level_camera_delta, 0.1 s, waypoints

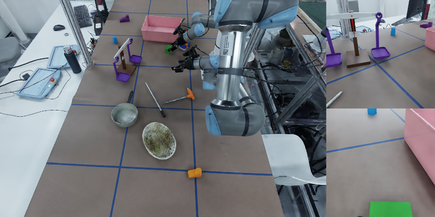R 59 980 1335, -66 71 27, 38 0 93, 79. L 85 867 992, -69 52 50, 59 0 81, 78. Camera 1015, 0 81 59, 100 0 0

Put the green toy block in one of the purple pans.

R491508504500500500461 L500500500500501500499
